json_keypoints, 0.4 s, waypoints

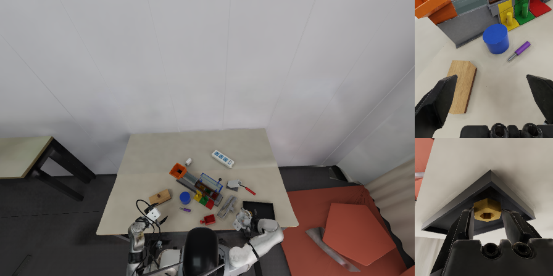R 254 -247 29, 34 -36 -87, 74 67 0, 32. L 232 250 132, 69 -44 -57, -69 -64 -34, 82. Camera -47 -39 1093, 65 4 -76, 3 -100 -3
{"right": {"points": [213.3, -203.4, 133.3, 234.5, -264.7, 29.1, 272.8, -229.6, 29.2]}, "left": {"points": [149.6, 303.6, 200.5, 197.3, 217.8, 114.7, 267.7, 282.6, 149.5]}}

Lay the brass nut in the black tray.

{"right": {"points": [213.0, -204.3, 127.7, 245.9, -255.3, 23.7, 260.7, -241.8, 23.7]}, "left": {"points": [149.6, 303.6, 200.5, 197.3, 217.8, 114.7, 267.7, 282.7, 149.5]}}
